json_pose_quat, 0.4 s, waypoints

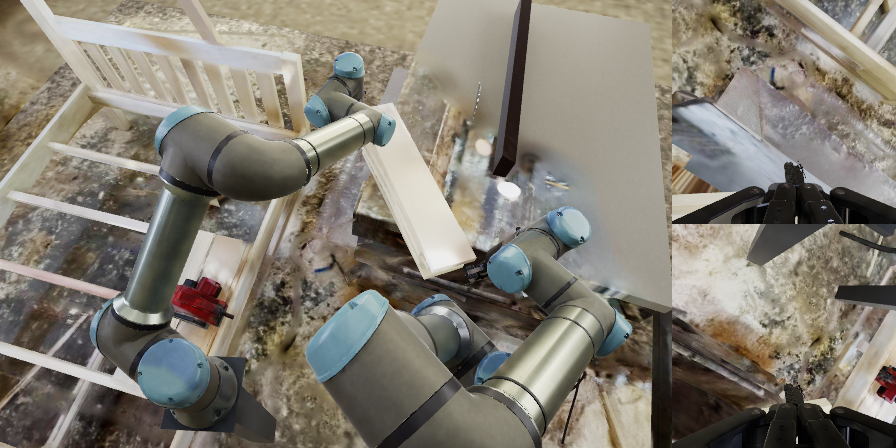R 272 -312 87, 10 29 -95, -35 91 24, 0. L 754 -13 43, 13 -4 -99, 93 36 10, 0. Camera -153 -3 987, 53 2 -85, 4 -100 0
{"right": {"position": [0.272, -0.312, 0.087], "rotation": [0.073, -0.168, 0.973, 0.137], "gripper": 0.000}, "left": {"position": [0.754, -0.013, 0.043], "rotation": [0.065, 0.566, 0.822, 0.018], "gripper": 0.000}}

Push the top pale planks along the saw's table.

{"right": {"position": [0.281, -0.299, 0.063], "rotation": [0.072, -0.168, 0.973, 0.139]}, "left": {"position": [0.779, -0.004, 0.038], "rotation": [0.074, 0.566, 0.821, 0.028]}}
